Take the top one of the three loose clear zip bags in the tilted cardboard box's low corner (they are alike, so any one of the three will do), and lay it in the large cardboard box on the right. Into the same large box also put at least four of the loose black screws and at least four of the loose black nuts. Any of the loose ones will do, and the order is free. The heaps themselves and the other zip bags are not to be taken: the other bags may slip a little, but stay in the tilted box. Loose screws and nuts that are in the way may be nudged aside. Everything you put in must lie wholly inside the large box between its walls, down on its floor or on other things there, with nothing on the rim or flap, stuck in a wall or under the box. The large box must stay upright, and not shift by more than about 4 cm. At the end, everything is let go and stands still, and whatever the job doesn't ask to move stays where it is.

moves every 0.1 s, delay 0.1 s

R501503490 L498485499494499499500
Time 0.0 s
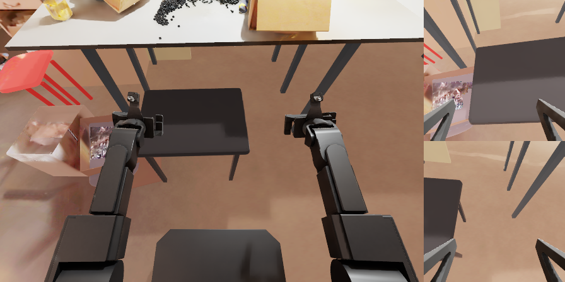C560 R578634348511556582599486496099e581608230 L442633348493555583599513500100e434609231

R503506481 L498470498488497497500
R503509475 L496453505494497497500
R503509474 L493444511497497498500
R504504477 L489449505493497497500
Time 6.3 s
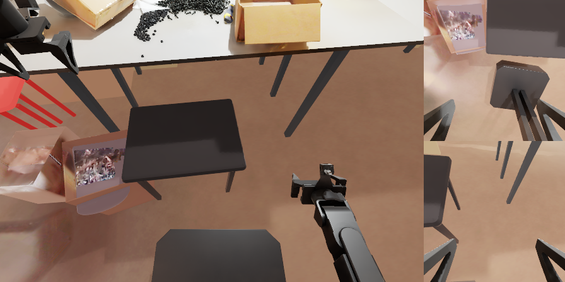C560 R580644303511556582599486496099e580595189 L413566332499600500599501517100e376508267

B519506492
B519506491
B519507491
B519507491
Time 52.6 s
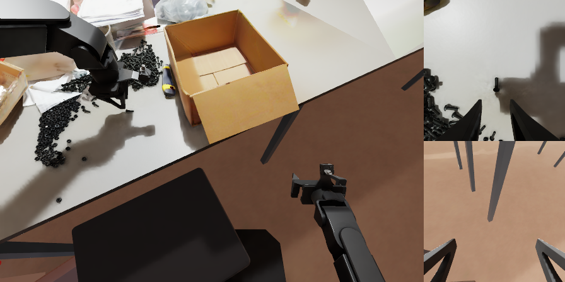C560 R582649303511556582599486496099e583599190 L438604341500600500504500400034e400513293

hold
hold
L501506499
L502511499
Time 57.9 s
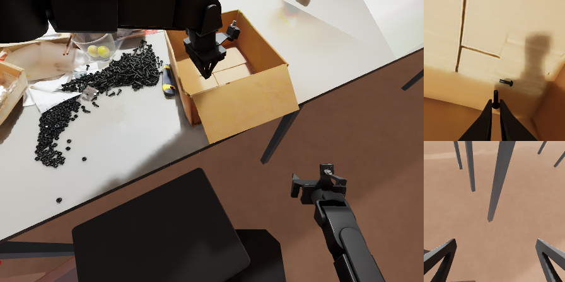C560 R582649303511556582599486496099e583599190 L498598359501600500558500418009e445512314

L498511501e499512500
L501507500
L498504503
L498504503
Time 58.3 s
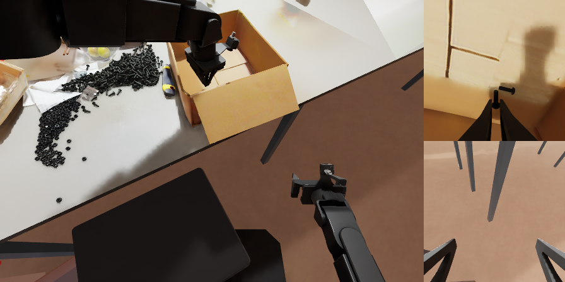C560 R582649303511556582599486496099e583599190 L497602359500600500558500418009e445516314

L499507501
L500508500
L499506501
L498502501500500500514
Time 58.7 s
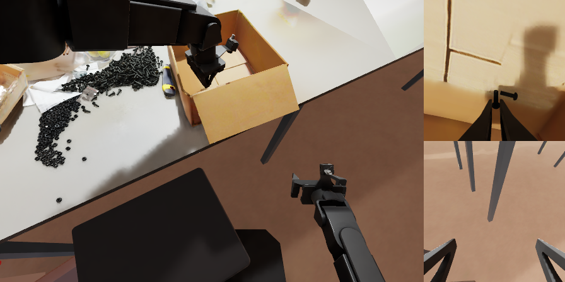C560 R582649303511556582599486496099e583599190 L498605359500600500558500418009e446518314

L498500502500500500510
L497500501500500501508
L497500501
hold
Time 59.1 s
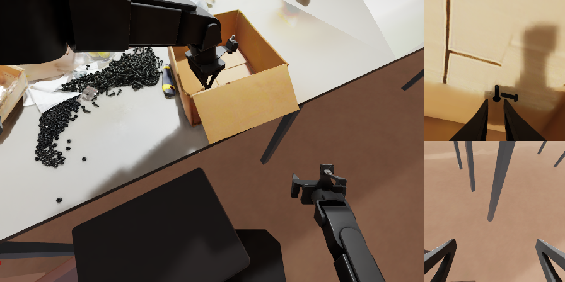C560 R582649303511556582599486496099e583599190 L498605359500600500557500418019e446518314

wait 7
L498474500
L496450500
L491431501502501498500
L481426504503500497500
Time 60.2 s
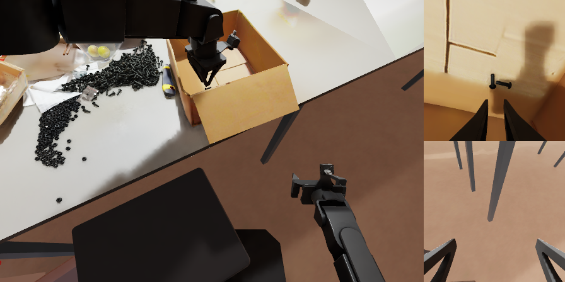C560 R582649303511556582599486496099e583599190 L497596358498600498557500418019e444513314

L470441498502506498500
L467453493501512498500
L466465493501512499509
L467471496502510499509
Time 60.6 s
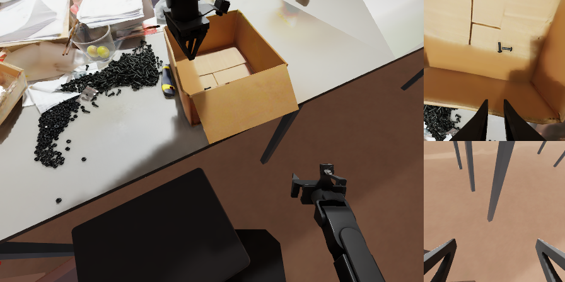C560 R582649303511556582599486496099e583599190 L485575357499600499545500411022e431499309

L467479495501509499505
L465483494501509499500e476481485
L463486494501509499500e476483484
L460488494501509501500
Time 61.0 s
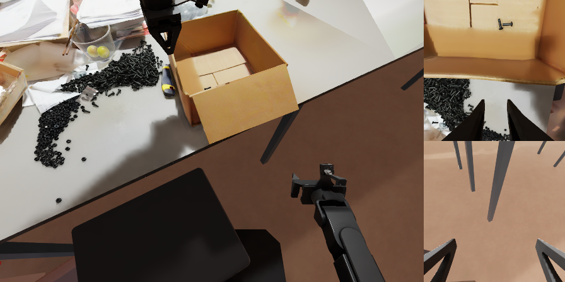C560 R582649303511556582599486496099e583599190 L472570354499600499531500405027e421495304

L462494494501508499500
L463497493501508499500
L463499493500508499500
L464501492500508499500
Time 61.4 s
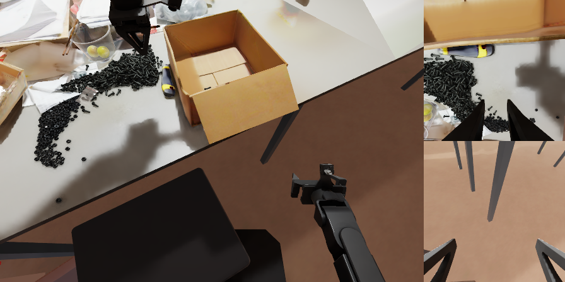C560 R582649303511556582599486496099e583599190 L460570352499600500518500402027e414494300

L463504494501508500500
L462506493500508499500
L462509494500507498500
L462512494500506498500
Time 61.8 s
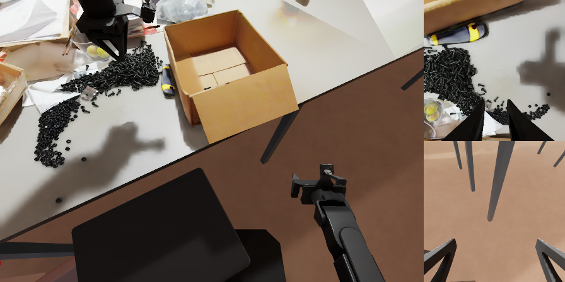C560 R582649303511556582599486496099e583599190 L445573349498600501499501400027e405496295

L464513493499507498500
L465512494500507498500
L467513495500506498500
L468514493499506498500
